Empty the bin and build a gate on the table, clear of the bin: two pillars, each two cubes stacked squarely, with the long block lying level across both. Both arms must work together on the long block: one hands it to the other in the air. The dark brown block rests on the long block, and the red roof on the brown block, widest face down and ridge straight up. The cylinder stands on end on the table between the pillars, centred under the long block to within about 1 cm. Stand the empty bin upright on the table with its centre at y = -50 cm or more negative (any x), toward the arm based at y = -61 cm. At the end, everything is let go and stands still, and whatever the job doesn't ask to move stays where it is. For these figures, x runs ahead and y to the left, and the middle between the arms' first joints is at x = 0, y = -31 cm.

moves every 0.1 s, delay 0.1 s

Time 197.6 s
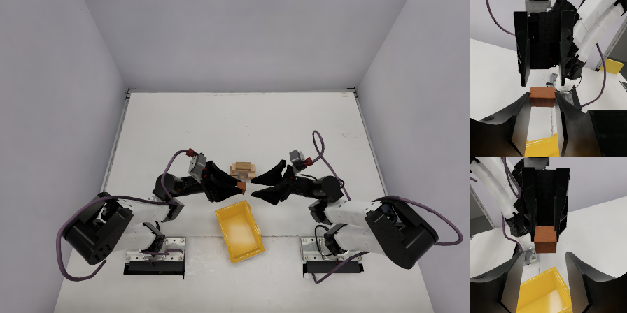C560 R515680333403476507499531595049 L506679333597476507499470405029

hold
hold
hold
R498500500
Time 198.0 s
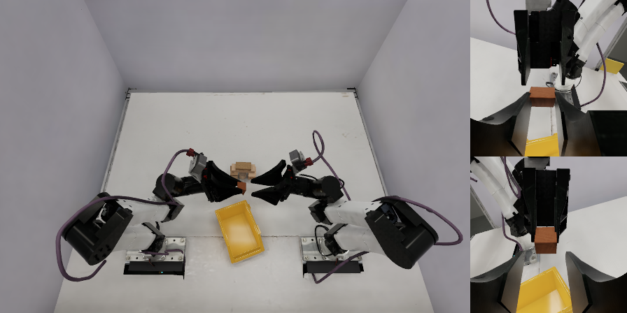C560 R515680333403476507499531595049 L506679333597477507499470405029

R496500500501500499500
R492500501502500498500
R489499502503501498500
R490496505504502499500
R491494506504503500500
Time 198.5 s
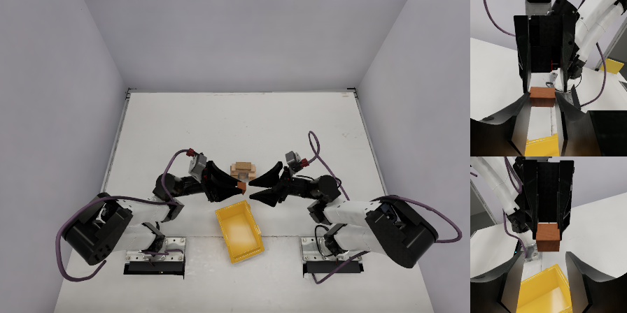C560 R513682331402479505498531595049 L506679333597477507499470405029

R491494507503503501500
R490494506502503502500
R492494506502503502500
R493493506503503502500
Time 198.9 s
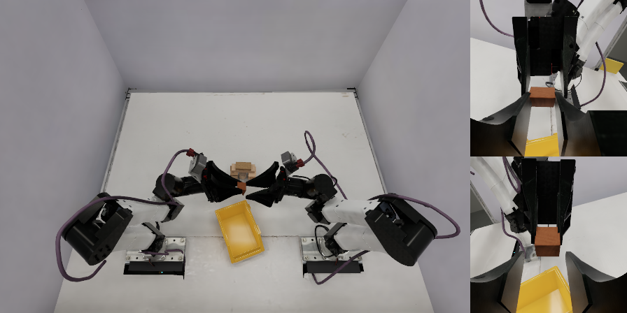C560 R510683331402480505499531595049 L506679333597477506499470405029

R494490506504503503500
R495490506504503503500
R496491505503502502500
R498491505503502502500
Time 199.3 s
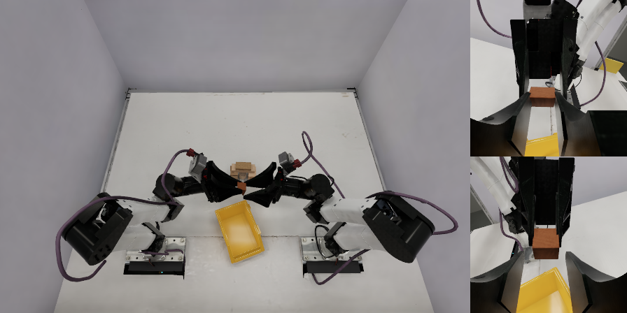C560 R509683332402480506499531595049 L506679333597477506499470405029

R498490505503502503500
R499490504503502503500
R499490504503502503500
R499491503503501502500
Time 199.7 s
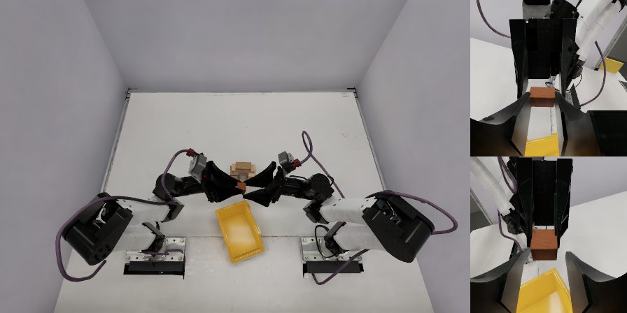C560 R509683332402480507500531595049 L506679333597477506499470405029

R499492502503501502500
R500495501
R501497500
R501498499
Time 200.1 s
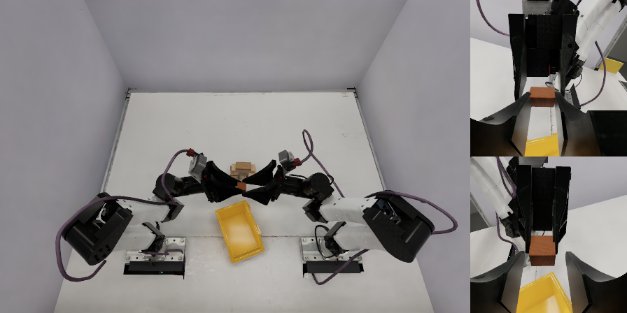C560 R508681333403479507501529596049 L506679333597477506499470405029

R501498499
R501498499
R501498499
hold
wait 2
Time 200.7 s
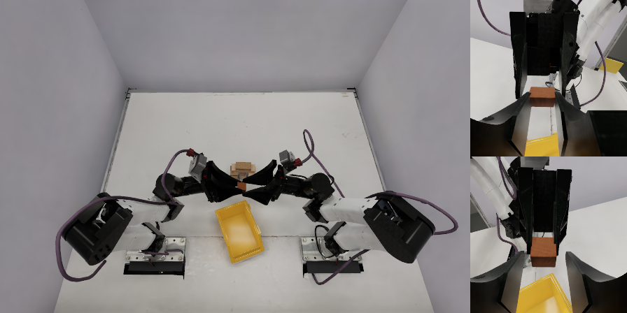C560 R508681333403478507501528596049 L506679333597477506499470405029

hold
hold
R500502500499500500460
R500502500499500500460
R500502500499500500461
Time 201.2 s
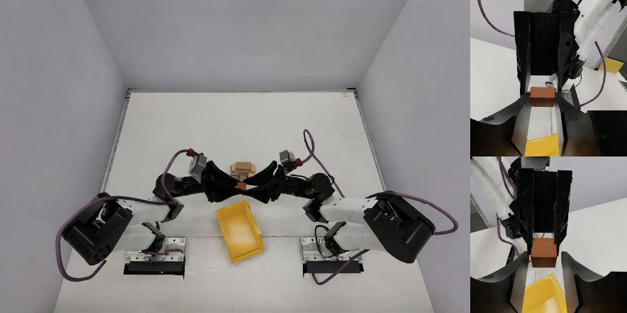C560 R509680333403478507501528596034 L506679333597477506499470405029

R500502500499500499472
R500502500499500499472
R500502500499500499472
R500502500 L500500500500500500522
L500500500500500500522
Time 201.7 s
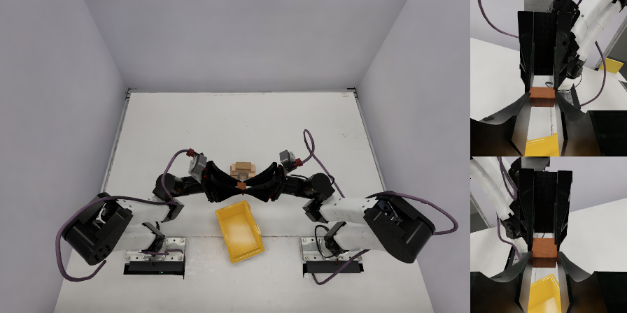C560 R509680333403478507501528596028 L506679333597477506499470405029

L500500500500500500521
R500502500
hold
hold
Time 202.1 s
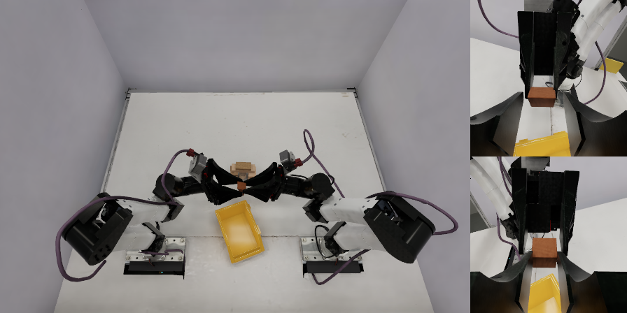C560 R509680333403478507501528596028 L506679333597477506499470405050

hold
R505501501 L494500501
R509500501 L489499502
R516500504501500498490 L477499503500499501500
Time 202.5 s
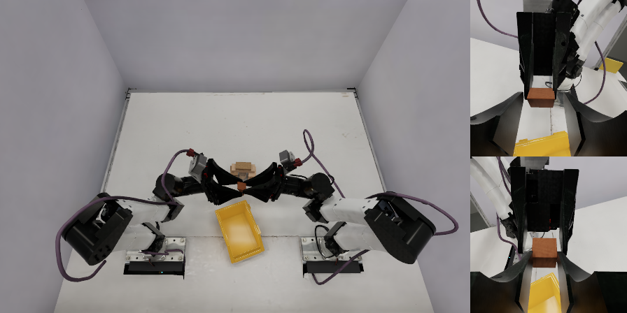C560 R509680333403478507501528596028 L505679333597477506499470405050

R520503504501499495490 L468499504
R515511508501496487490 L466503505498496506500
R507519511501494480490 L470508505496494511500
R499524517501492474490 L475514505493492516500
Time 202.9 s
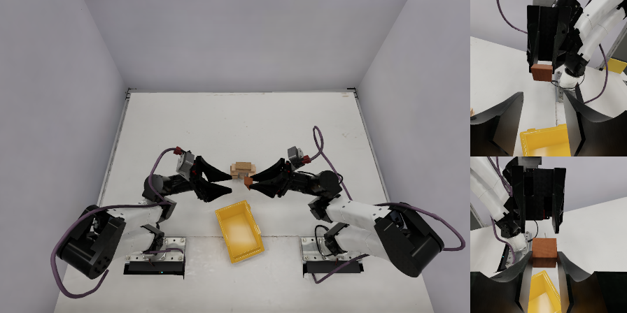C560 R514679336402481510505525597028 L496677335597477510504473404050

R495525521502492471490 L478524510489489521500
R495530521501492470490 L480533517485486524500
R496535519501492469490 L480538521482484526500
R498540519500493468490 L478542521481483526500
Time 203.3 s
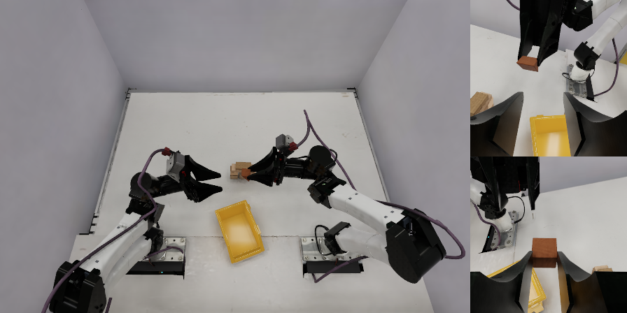C560 R512679345400503506507517598028 L490674335597488520516477404050

R500540520500493468490 L476542521482481526500
R501537520501494468490 L475541520484480526500
R502534521502494469490 L474537518486480526500
R503533520502494469490 L472533518489480526500
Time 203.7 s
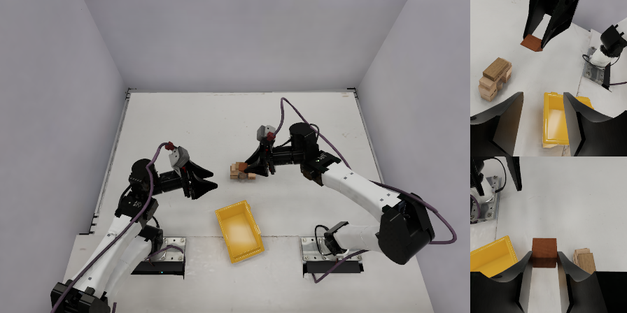C560 R510686354405530504508512599028 L484682341593511535537470412050

R503532518502494469490 L471530518490481525500
R503530518502494470490 L471528517491481525500
R503528519503494470490 L470527517491481525500
R503529518502495472490 L470525516492481525500
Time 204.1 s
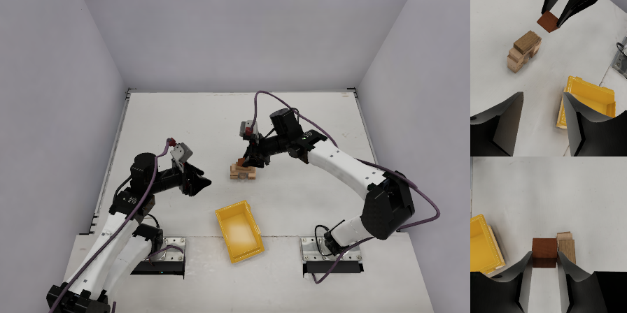C560 R508692362417555502507506600028 L477688346581533549558473423050

R504530518502495475490 L470522516493482525500
R505533513500497481490 L471519516494483523500
R505533510499498488490 L473516515495484521500
R504529507499498493490 L476513513496486518500
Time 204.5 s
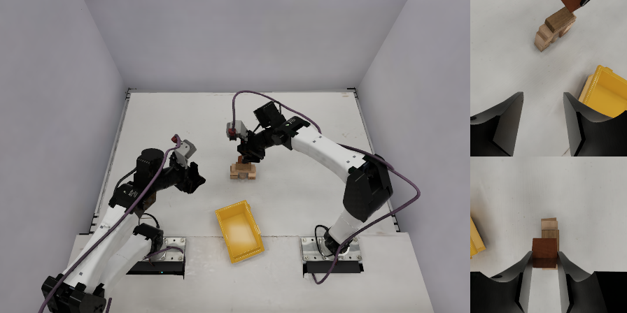C560 R508700368431573502505502600028 L471694349563552557574481436050

R500519505499498497490 L481508509497490514500
R499516504 L483505509498491512500
R498515503 L484503509499492511500
R497515503 L486503509499492511500
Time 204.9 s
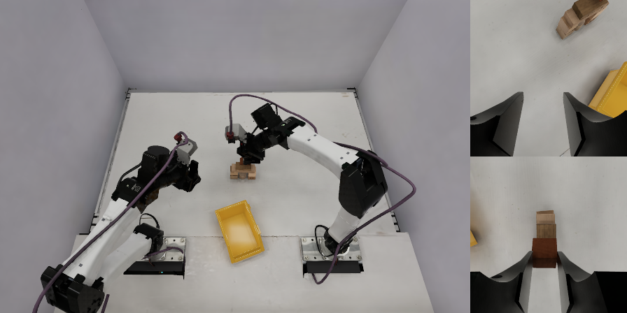C560 R509704369435576502505501600028 L466698352550563560582488444050

R497515503 L487503508498492511500
R497515503 L488502508499493510500
R498514502 L488501508499493509500
R499513501 L488502508499493508500
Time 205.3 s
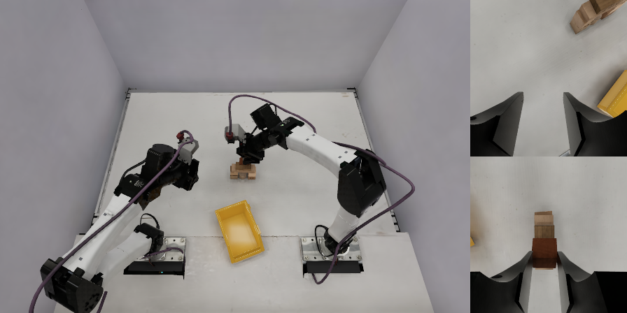C560 R509705370435576502504500600028 L463700353541568561586494449050

R499512500 L490501507499494507500
R499512500 L493499506499495505500
R498510499 L495497504500497503500
R498506499 L497496504500497502500
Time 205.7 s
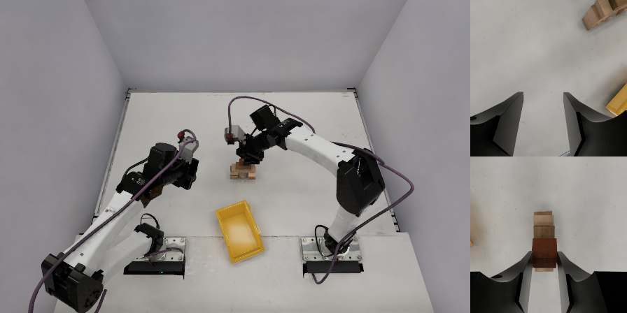C560 R509707370436577502504501600028 L461701354535571562588498452050

R497501499 L498496503
R498497499 L498496503
R498497498 L499497503
R499498499 L499499502
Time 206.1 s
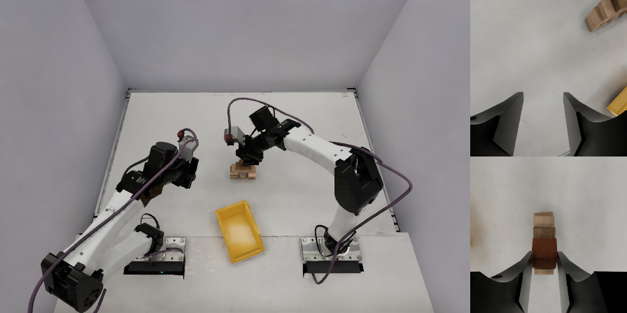C560 R508709370435576501503502600028 L461700355533571562588499453050

R499498499
hold
hold
hold
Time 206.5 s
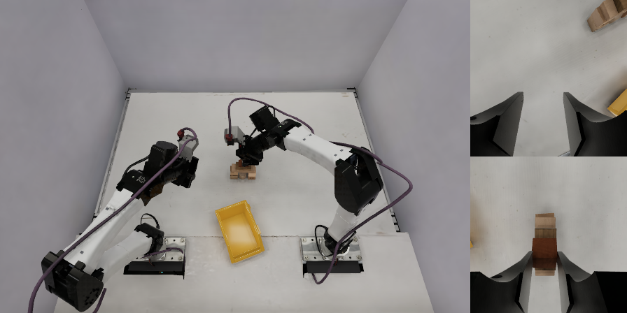C560 R508708370435576500503502600028 L460700355532571562589500454050

hold
R500501500
R500502500500499501490
R500505500
R500508500
R500510500
R500510500
R499508501
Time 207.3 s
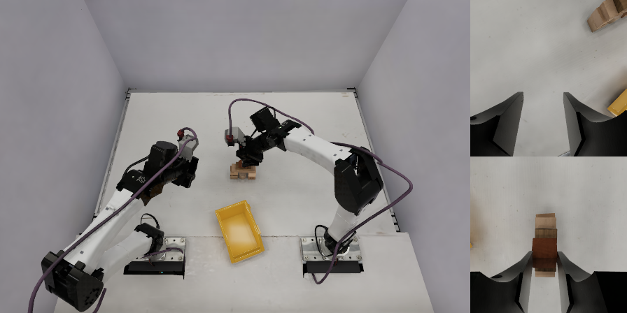C560 R508710370434575500502502600028 L460700355532571562589500454050

R500507501
R500506501
R500506500
R501506500
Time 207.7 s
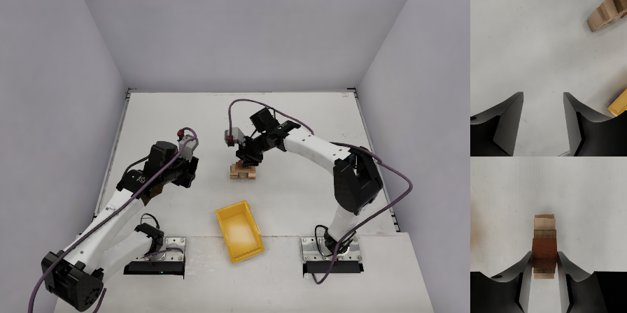C560 R508710370434575500502502600028 L460700355532571562589500454050

R501506499
R501505499
R500503499
hold
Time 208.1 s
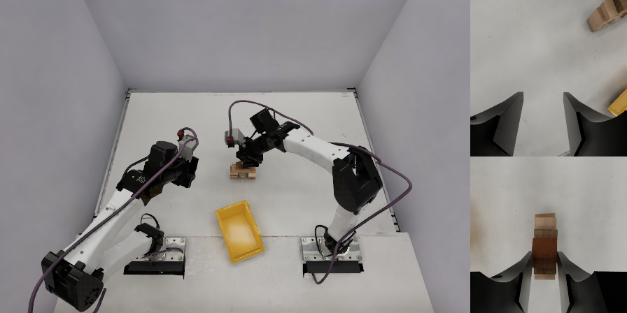C560 R508712370434575499502503600028 L460700355532571562589500454050

hold
hold
hold
R500500500500500500522
R500500500500500500522
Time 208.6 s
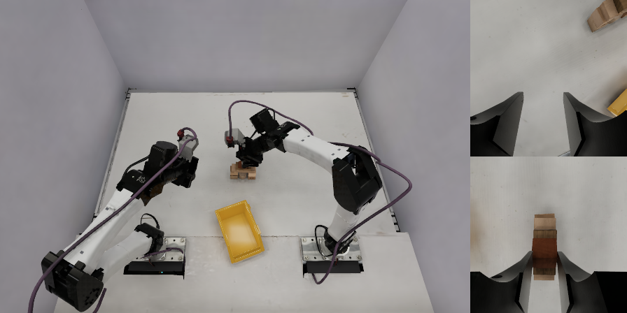C560 R508712370434575499502502600029 L460700355532571562589500454050

R500500500500500500521
hold
hold
hold
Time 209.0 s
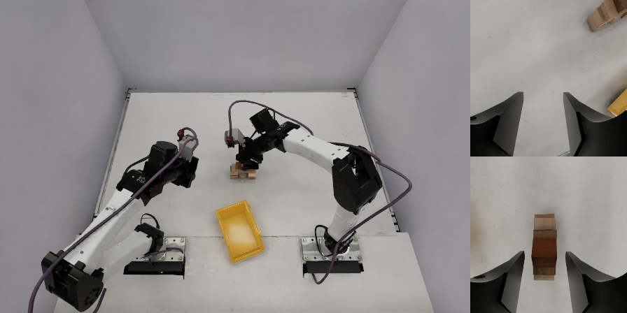C560 R508712370434575499502502600049 L460700355532571562589500454050

hold
R501497500
R501494500
R501487500
R500480500
R500469498499501499500
R498458498
R500461489500507499495
R504468480498513497495
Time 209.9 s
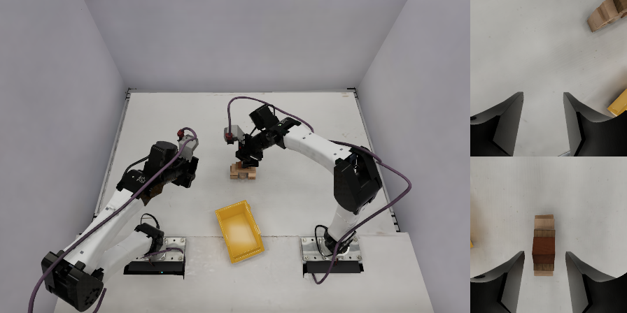C560 R507707371434575499502503600049 L460700355532571562589500454050

R508479468497520495500
R509485462496525494500
R511492462496529493500
R509493469497532494500
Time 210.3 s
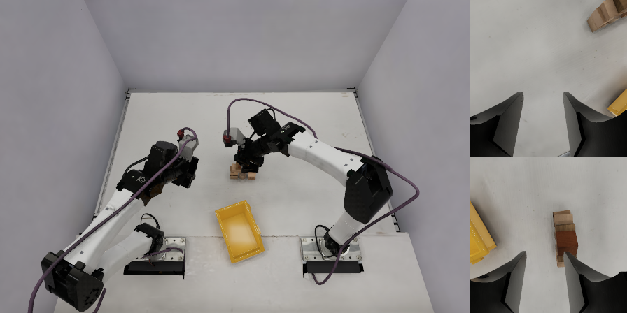C560 R508703360437578504514507599045 L460700355532571562589500454050

R508493474499534495500
R508493475499535495500
R508492475500536495500
R508492476500536496500
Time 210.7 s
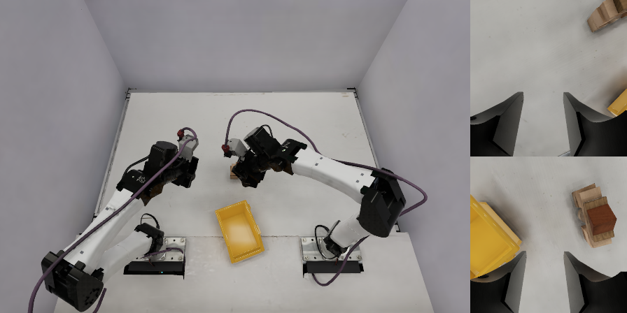C560 R510704348446583513537510592045 L460700355532571562589500454050

R510494475500536495500
R513495474500537494500
R515496473499537493500
R517497472499537493500
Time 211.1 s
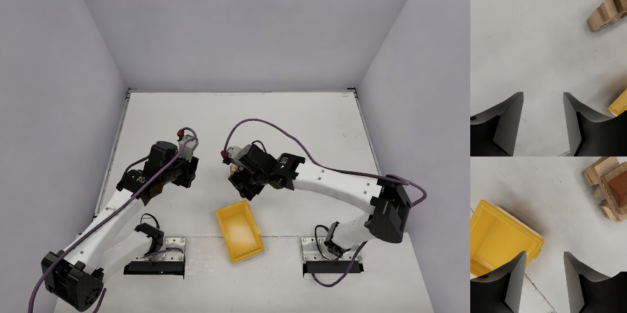C560 R509704338455586524560510580045 L460700355532571562589500454050

R519498472499537493500
R519497473500537493500
R519498474501536493500
R517497478502534493500
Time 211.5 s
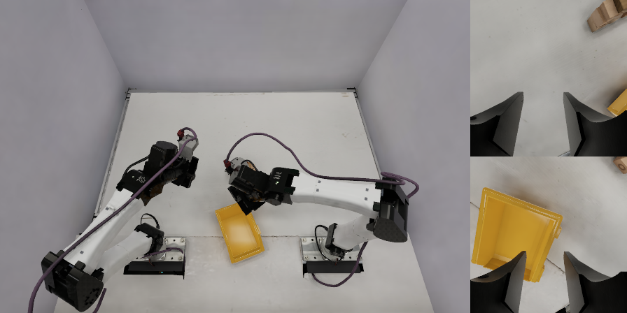C560 R511706326468590529579508561045 L460700355532571562589500454050

R514495489504528495500
R510500499505522497500
R507503506506516498500
R506506507506512498500
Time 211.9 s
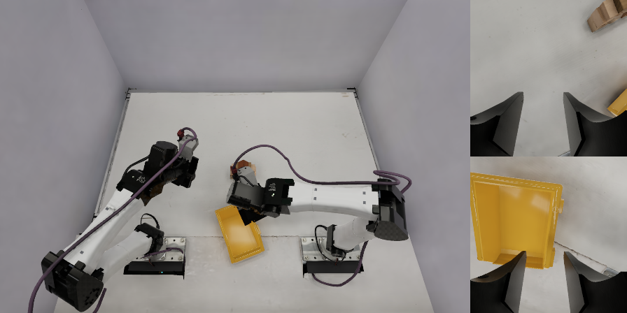C560 R514707319479592531590506544045 L460700355532571562589500454050

R507509506506509497500
R507510505506507497500
R504508507507506498500
R502507508507505499500
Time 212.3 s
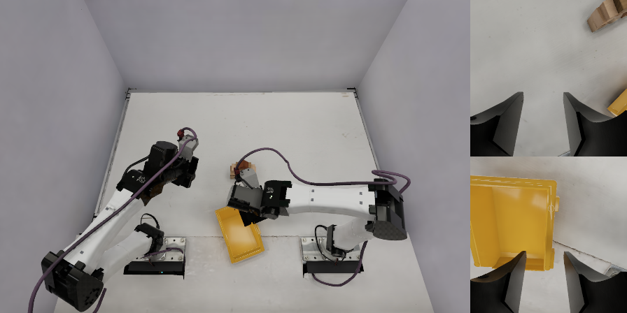C560 R515711319482593532592505538045 L460700355532571562589500454050

R501507509507505499500
R502508509507504499500
R502504509507504499500
R502501509507504499500
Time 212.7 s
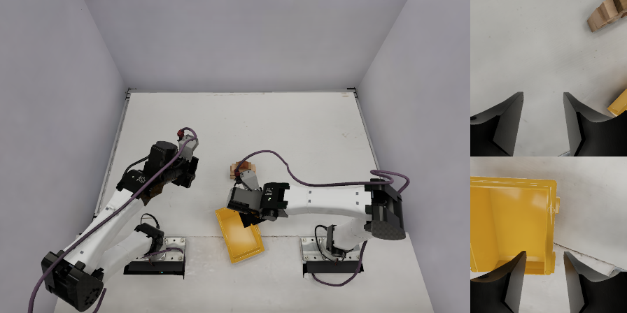C560 R515713318482593532593505537045 L460700355532571562589500454050

R502498510507504499500
R502498509507503499500
R503498509507503499500
R503498509507503499500
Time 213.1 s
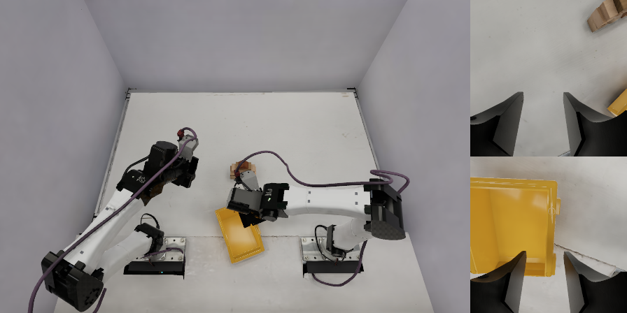C560 R515714319482593532593505537045 L460700355532571562589500454050

R503498508507503499500
R503498507505503499500
R503499505504502499500
R503499503
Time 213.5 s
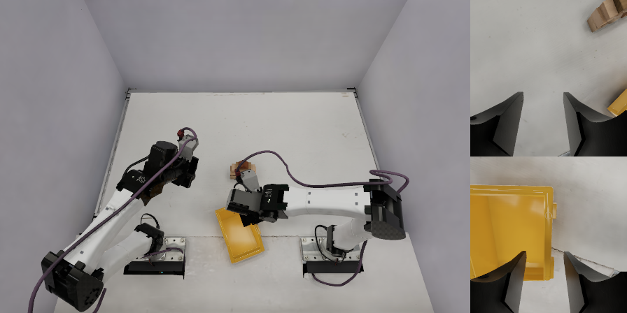C560 R515713320483591537593503535045 L460700355532571562589500454050

R502500501
hold
hold
hold
